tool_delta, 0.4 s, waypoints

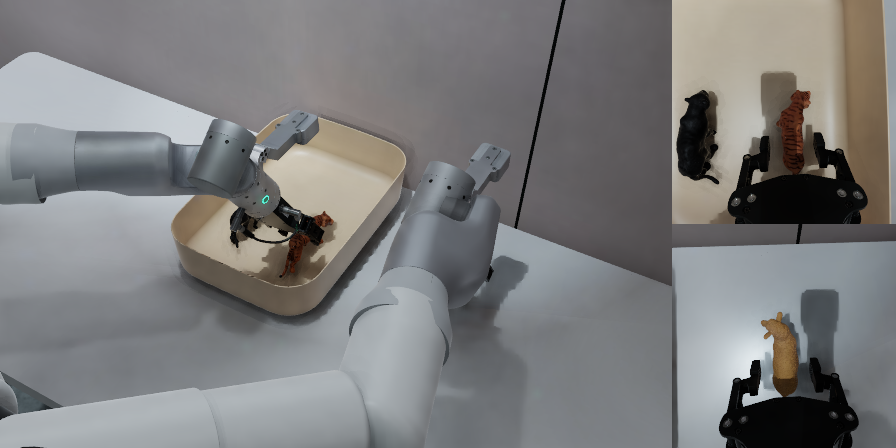R 176 877 815, 24 87 44, 87 1 -49, 52. L -55 874 882, 32 86 40, 87 -11 -47, 47. Camera 931, 0 70 72, 100 0 0

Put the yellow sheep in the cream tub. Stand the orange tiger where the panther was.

R500501515500500500501 L496499516500500501499
